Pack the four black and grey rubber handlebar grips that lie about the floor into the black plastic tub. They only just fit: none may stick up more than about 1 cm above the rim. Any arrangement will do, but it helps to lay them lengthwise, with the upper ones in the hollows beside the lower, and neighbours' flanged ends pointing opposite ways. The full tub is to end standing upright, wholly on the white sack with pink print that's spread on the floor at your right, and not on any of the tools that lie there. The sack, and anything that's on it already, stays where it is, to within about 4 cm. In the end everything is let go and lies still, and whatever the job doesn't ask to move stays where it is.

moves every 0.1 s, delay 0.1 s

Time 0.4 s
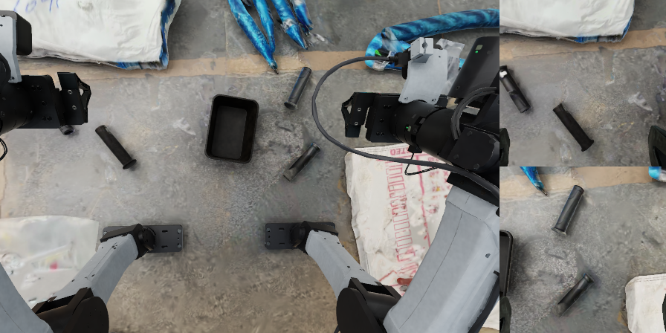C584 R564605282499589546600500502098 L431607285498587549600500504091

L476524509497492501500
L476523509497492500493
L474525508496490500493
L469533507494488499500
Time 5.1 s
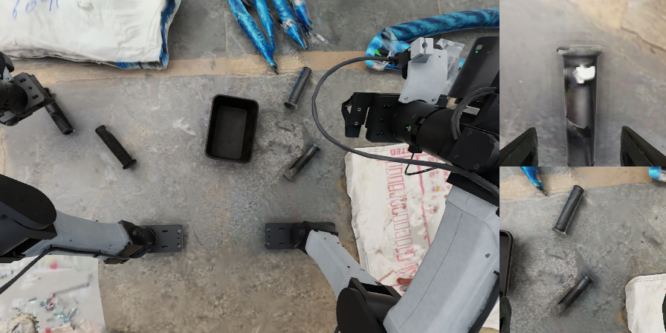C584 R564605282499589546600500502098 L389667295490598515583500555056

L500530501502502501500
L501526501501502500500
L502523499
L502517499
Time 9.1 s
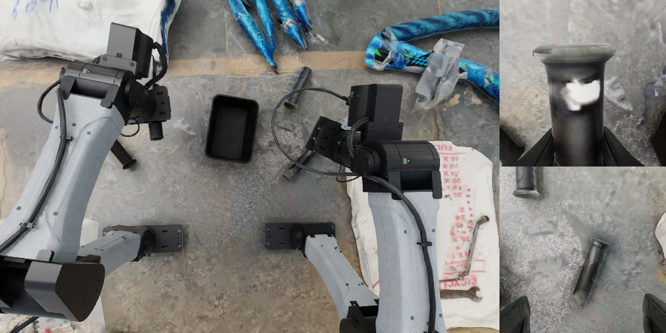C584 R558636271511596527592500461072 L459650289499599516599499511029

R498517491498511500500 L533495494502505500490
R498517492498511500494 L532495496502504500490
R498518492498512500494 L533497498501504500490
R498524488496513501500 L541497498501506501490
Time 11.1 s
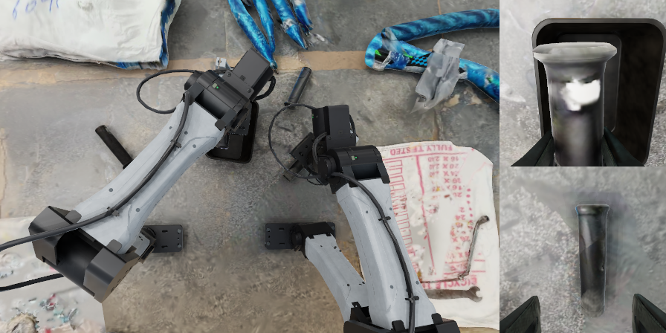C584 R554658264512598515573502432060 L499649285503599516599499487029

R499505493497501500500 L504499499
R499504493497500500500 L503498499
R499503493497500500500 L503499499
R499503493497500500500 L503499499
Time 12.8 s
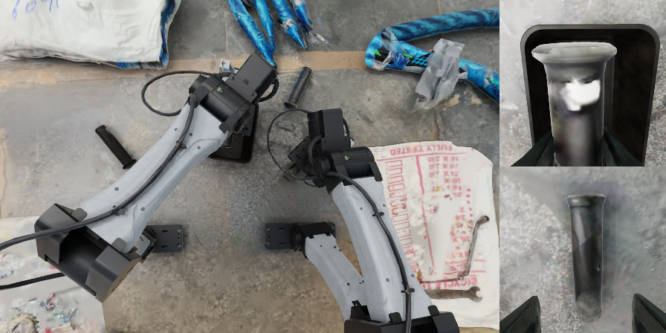C584 R554664262512599511572499431060 L501652286504598519599499486029

R503529515506499500500 L497533505
R502524514506499500500 L498532506
R502520513505498500500 L498536505501501499490
R502519509504498500500 L495541501499501501490
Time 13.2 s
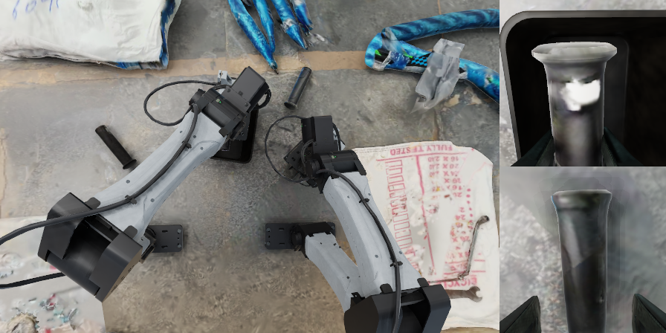C584 R554674262512599511572499430060 L501662286505598520599498486029

R502516506502499500500 L493542499497501502490
R502510507503499500500 L494531499
R502506507503499500500 L494522499498501501490
R502503505 L496514498
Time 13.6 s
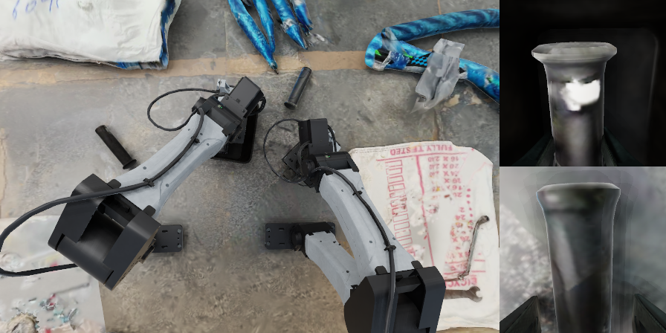C584 R554680261512599510572498431060 L499673285503598518599499486029

R502502503 L495513498
R502500500500499500460 L494512496497501502490
R502499498499499500460 L493511495497501502490
R503490495498499499475 L492509493496501503514
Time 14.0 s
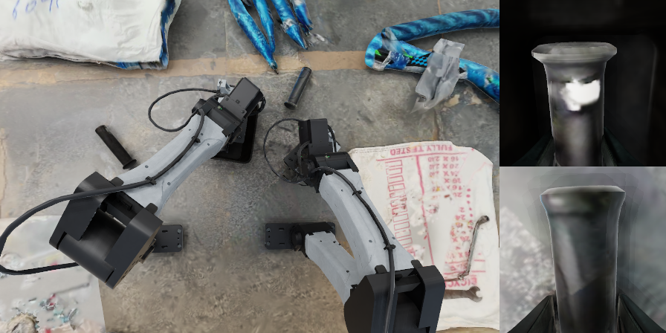C584 R554680262512599511572499431034 L500674286504598519599498486029

R503482493497499499491 L491508491495501503508
R503467492496499499492 L489495488494501504505
R503453497498499499492 L487483485492501505500
R502443501500499500493 L488460486493501505500
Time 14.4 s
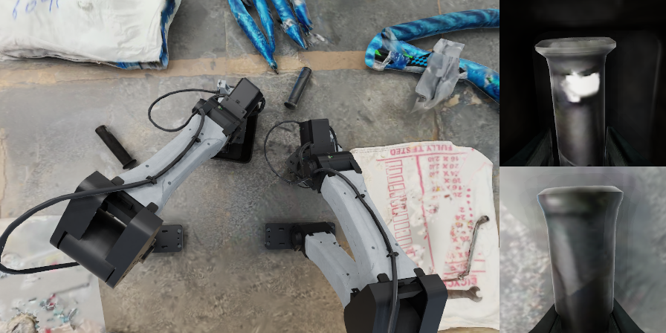C584 R555676259512599506572496431025 L499674285503598518599500486037

R502440499 L490440489495501504500
R497442501500497500490 L482432491498497501500
R491444505501494500490 L472434490499493500500
R481459510502491500490 L455460486498488501500
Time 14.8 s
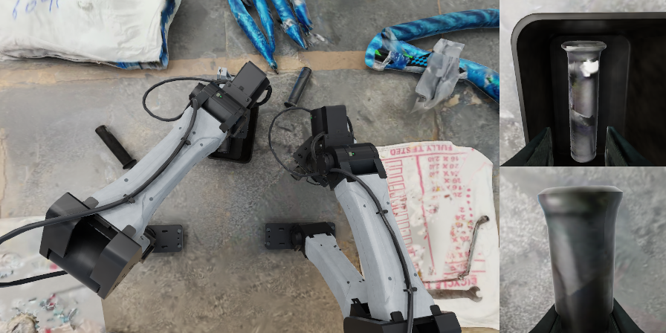C584 R554658262512599509572498431025 L499656286503598518599499487037

R472472514502488500490 L447482486497484502500
R471485514501488500490 L448498486497484502500
R472491515501490500490 L450507484496484502507
R472491517503490500490 L452509485497484501507
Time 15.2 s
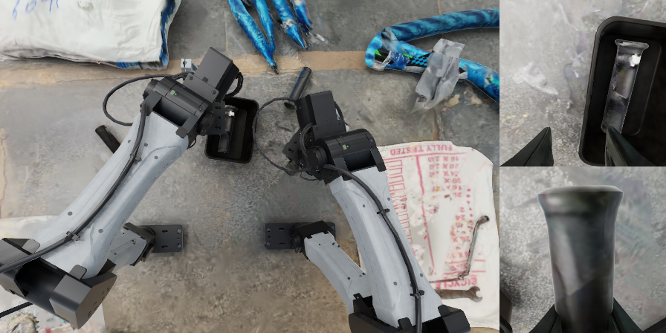C584 R545651266510599511581498442025 L485648284501598520600499502038

R470491519504490500490 L452509486498484500505
R478492517504493501490 L465506490499488500500
R478492518505493501490 L467506491500489500500
R476492519505492501490 L465507490500488500500
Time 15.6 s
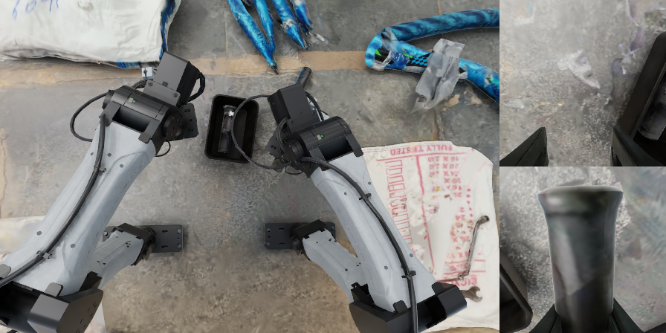C584 R537651268509599510587497451025 L471650281497598518598499518044

R469492522505490501490 L456509487499486500500
R476492521505492501490 L465507490499488500500
R476492521505492502490 L467507490499489500507
R475492520505491502490 L465508489499490500507
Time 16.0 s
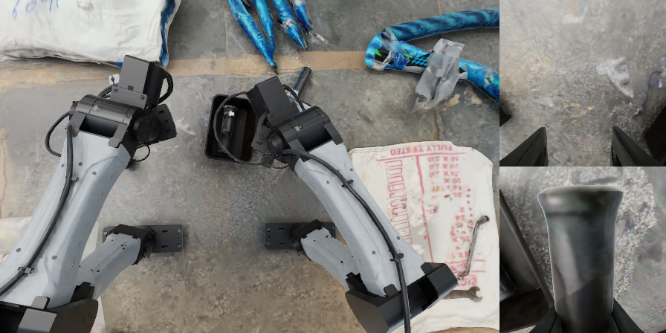C584 R529651272508599511591497460025 L459651279495598518595499533045

R468492522505488502490 L457510487498487500500
R474492519505490502490 L467507489499491500500
R474492520505490502490 L469507489499492499500
R475492519504490502490 L469508488499492499500
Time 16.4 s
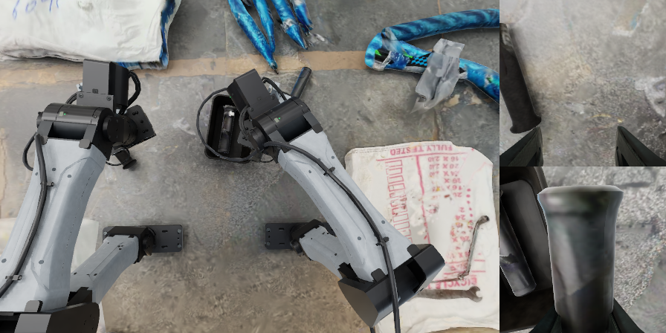C584 R522651275507599512595497468025 L447653277492598517589500546050

R473492520504489502490 L466509488499490499500
R475493518504490502490 L471508489499492499500
R483493514504493502490 L485506492499497499500
R485493513504493502490 L488506493499498498506
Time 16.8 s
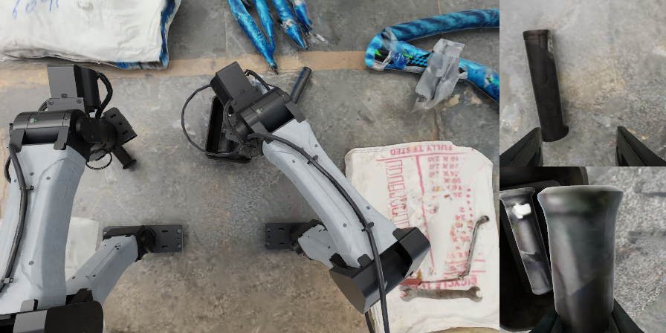C584 R515650278506599513597497476025 L436654275489598515582500557050

R486493513504494502490 L489506493499498498506
R485493514504494502490 L487506492499497498500
R485493513504494502490 L490506492499498498500
R487493512504495502490 L493506492499499498500
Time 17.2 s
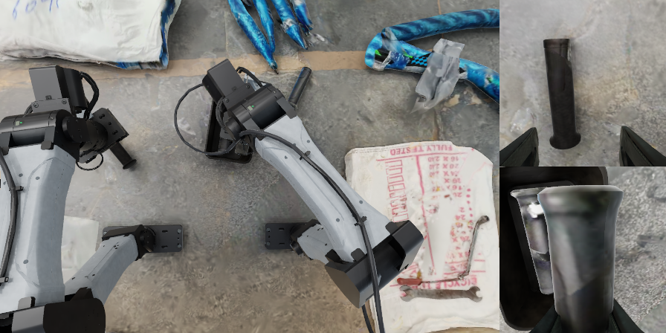C584 R513650279506599513598497480025 L431655275488598515579500561055

R488493512504495502490 L494506493499499498500
R488493512504495502490 L494506493499499498500
R488493512503495502490 L494506493499499498500
R489493511503496502490 L496506493499499497500
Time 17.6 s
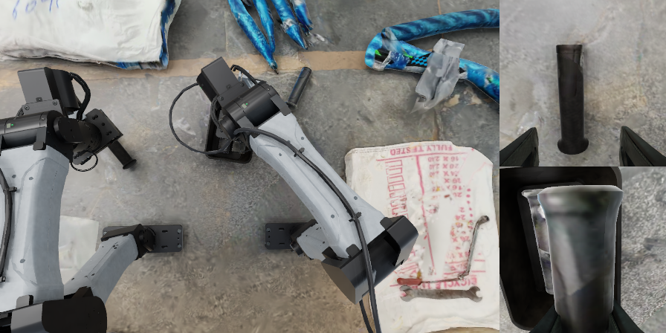C584 R511650280505599513598497483025 L428655274487598515577501563055

R491493510503496502490 L499506494498500497500
R494493508503497502490 L501506494498501497500
R494493508503497502490 L503506495498501497500
R495493508503498502490 L503505495498501497500
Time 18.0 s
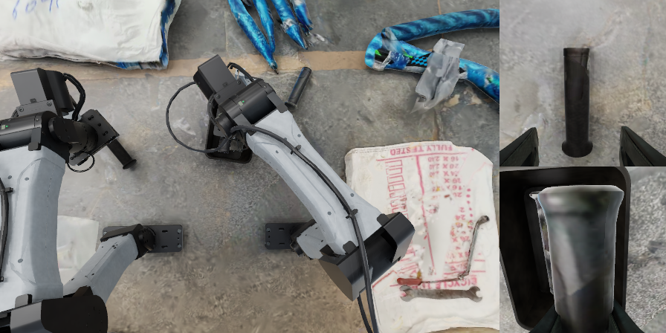C584 R509650281505599513599497484025 L427655274487598515576500565055

R495493508503498502490 L503506495498501497500
R495494507503498502490 L503506495498501497500
R497497504 L503505495
R498499503 L502504496
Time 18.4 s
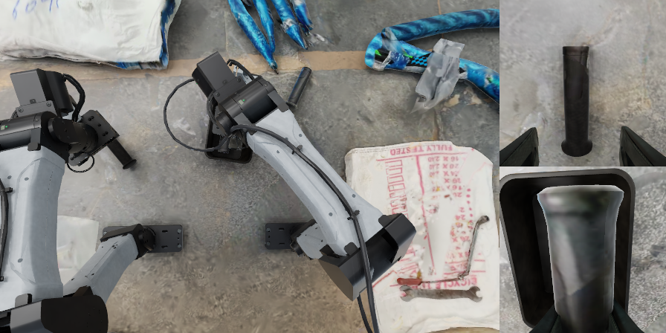C584 R508649283503599515599499486025 L427656273488598514577500564055

R499500502 L501502497
L501502498
L500502498
hold
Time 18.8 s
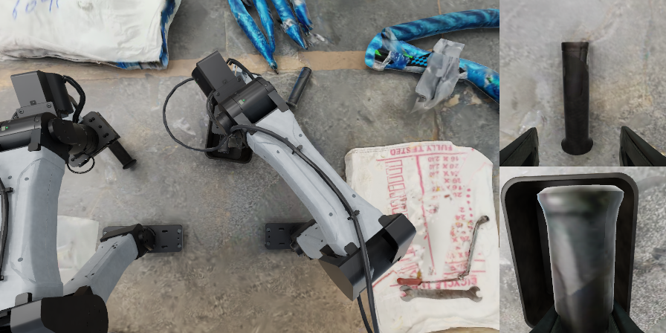C584 R508649283503599516599499486025 L427656273490598514577499564055

hold
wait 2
R500509504502500501490 L498511504503500501500
R498518508503500502490 L495521510505500502500
R501532507503500502490 L495533510506500502500
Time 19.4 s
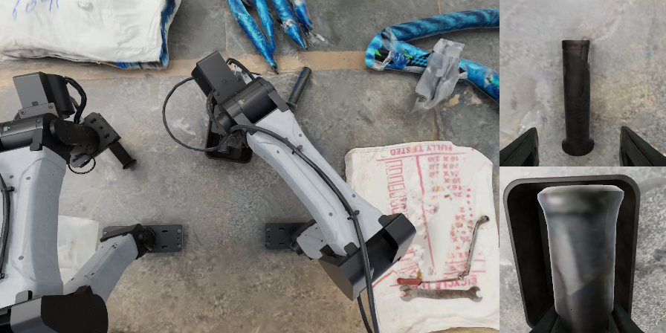C584 R507650284502598517599500487025 L428659272490599513577500564055

R504540505 L494537513506500502500
R504535504 L494529513506500502500
R503534505 L495525512506500502500
R500535505 L496522511505500502500
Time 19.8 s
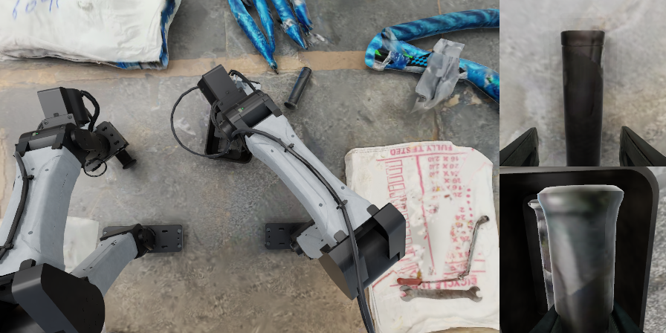C584 R509660284502598518599501487025 L427671271490599512577500564055

R501540501500499500490 L498519508504500501500
R501541498 L498515506502500501500
R495532499498500499490 L498508507503500501500
R488523500 L498506506503500501500
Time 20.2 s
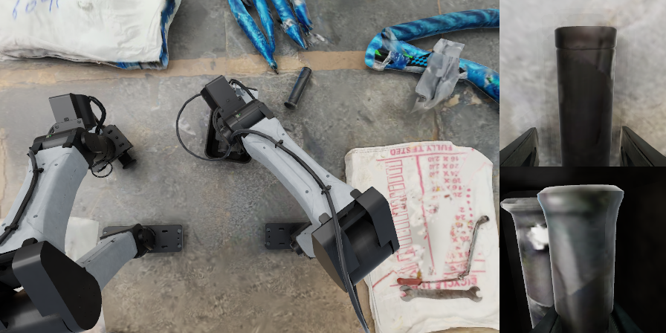C584 R509671283502599517599500488025 L427678271490599511577500564055

R490516501 L498503505
R490513501 L499501504
R490513501 L499498502501500501461
R490514500499500502490 L500496499499500500461
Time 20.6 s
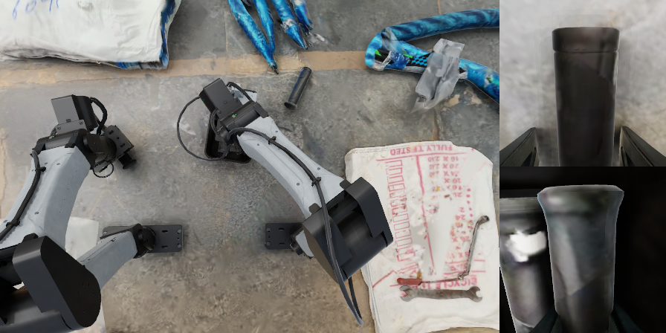C584 R510674284505598517599497487025 L427679271490599512577500564047

R490513500 L501485495497500500479
R490511499 L502473491496500499490
R493506497499500502514 L503459493496500500490
R496504495499500501508 L502448498499500500490
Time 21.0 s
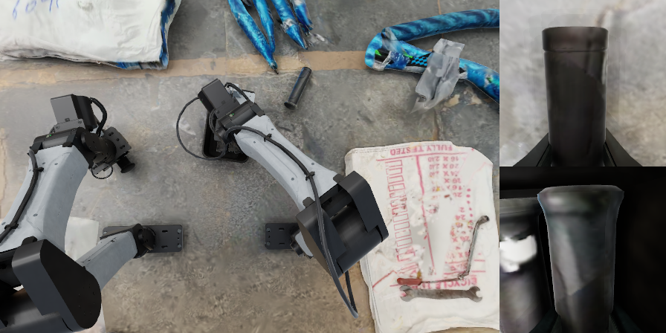C584 R509676284505599516599497487026 L428677268491599507577502564027

R499503494498500500505 L502447500
R504492491496501498500 L515445502501504501490
R508481488495501497500 L527444504501508501490
R508466488495501497500 L538453508502511501490
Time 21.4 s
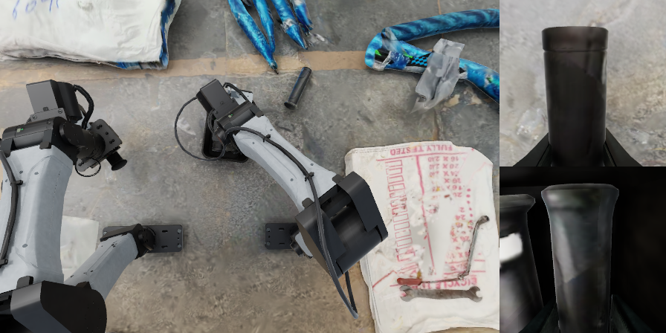C584 R507676284504599516599498488033 L430662270491599509579501562027

R507456489496501498500 L540464509503511501490
R507449490497501498500 L539475507503510501490
R508463490497501498500 L525483504502505502490
R512466493497502498500 L525485508504505502490
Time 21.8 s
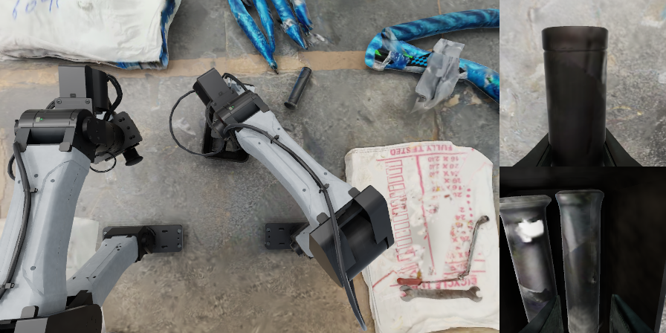C584 R507664284504599515599498488033 L443653273494599511588500548027

R516467498498503499500 L529487510504506502490
R516460504500503500500 L537488513505508502490
R524466515502505501506 L542489514505510501490
R531477519502506501506 L541491514504509501490
